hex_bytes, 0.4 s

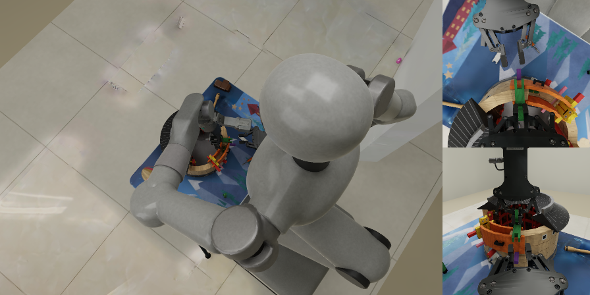R 79 1302 446, -100 8 -3, -3 0 100, 19. L -8 1287 443, 26 96 -2, -8 0 -100, 6. Camera 1431, 0 95 30, 100 0 0

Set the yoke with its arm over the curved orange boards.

800800800800800800BA78037FA7EF800800800B7B
